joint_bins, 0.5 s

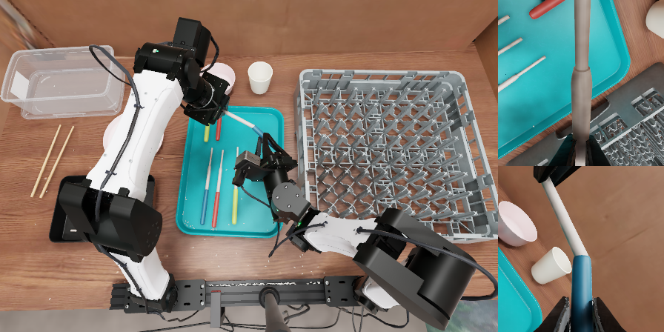R joints 49 99 29 67 39 -54, 350 -7 193, 98 19 -1, 12 -57 82, 13. L joints -16 114 113 -72 15 -74, 419 93 216, 20 -32 -92, 80 -49 35, 8. Camera 70 35 793, 33 0 -94, -2 -100 -1

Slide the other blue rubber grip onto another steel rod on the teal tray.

127 127 128 134 126 75 0 129 128 129 122 128 120 0
